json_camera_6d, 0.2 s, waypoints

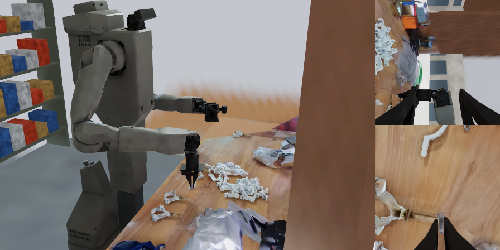R 21 268 1641, 0 94 34, 100 3 -9, 7. L 160 -47 1952, 39 31 -86, -1 -94 -34, 49. Camera 883, 0 -94 -34
{"right": {"position": [0.021, 0.268, 1.641], "rotation": [0.099, -0.342, 0.934, 0.995, 0.034, -0.093], "gripper": 0.007}, "left": {"position": [0.160, -0.047, 1.952], "rotation": [0.920, -0.140, 0.366, -0.006, -0.939, -0.345], "gripper": 0.049}}

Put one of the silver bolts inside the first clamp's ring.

{"right": {"position": [-0.031, 0.269, 1.639], "rotation": [-0.028, -0.347, 0.938, 1.000, -0.012, 0.025], "gripper": 0.000}, "left": {"position": [0.160, -0.047, 1.952], "rotation": [0.921, -0.135, 0.364, -0.003, -0.940, -0.340], "gripper": 0.050}}
